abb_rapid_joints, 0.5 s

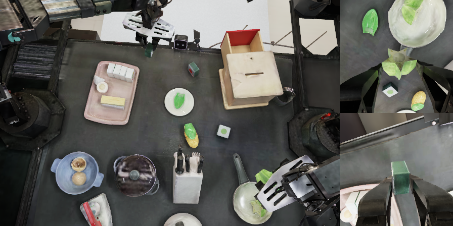R joints 35 22 -2 1 71 -41, -257 -101 75, -1 -2 -100, 25 97 -2, 21. L joints 33 -12 33 2 71 -100, 147 243 128, 0 3 -100, 65 -76 -2, 48. Camera 168 -21 748, -29 0 -96, -6 100 2
T_ROB_R: MoveAbsJ [35.3,22.1,-2.2,0.9,71.0,-41.1], vmax, fine, tool0;
T_ROB_R: g_MoveTo 21.0;
T_ROB_L: MoveAbsJ [33.1,-12.2,33.3,2.3,71.1,-99.6], vmax, fine, tool0;
T_ROB_L: g_MoveTo 48.0;

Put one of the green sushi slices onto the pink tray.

T_ROB_R: MoveAbsJ [29.2,4.8,15.4,0.5,69.8,0.6], vmax, fine, tool0;
T_ROB_R: g_MoveTo 0.0;
T_ROB_L: MoveAbsJ [0.8,-20.9,32.0,1.3,80.7,-119.5], vmax, fine, tool0;
T_ROB_L: g_MoveTo 24.7;
